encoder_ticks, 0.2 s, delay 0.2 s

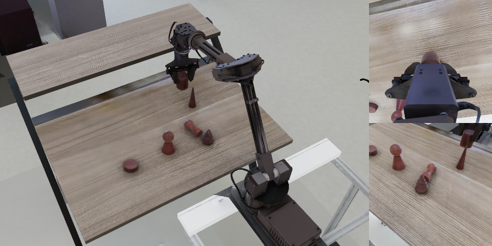R joints -3 33 -22 3 81 9, 417 -21 90, -4 1 -100, -23 -97 0, 36. Camera -343 456 865, 57 -37 -74, -53 -85 2
2013,2419,1795,2082,2971,2153,36

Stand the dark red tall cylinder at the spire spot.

2167,2267,2070,2075,2826,2192,29
